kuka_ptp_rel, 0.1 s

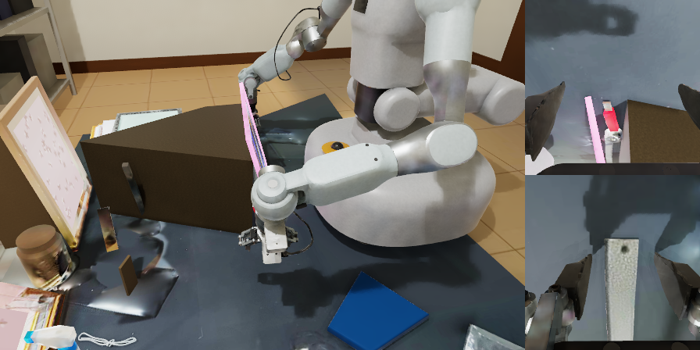R joints -45 48 18 30 125 -25 48, 281 -644 18, -1 -5 -100, -100 9 0, 52. L joints 47 -60 -17 -70 -145 10 -80, 392 257 126, -5 -42 -90, 99 -12 0, 92. Camera 548 946 818, -17 -82 -54, -98 20 0

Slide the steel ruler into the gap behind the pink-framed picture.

R: PTP_REL {A1 0.26, A2 0.10, A3 -0.16, A4 -0.46, A5 -0.16, A6 -0.10, A7 -0.21}
R: GRIP(52.3)
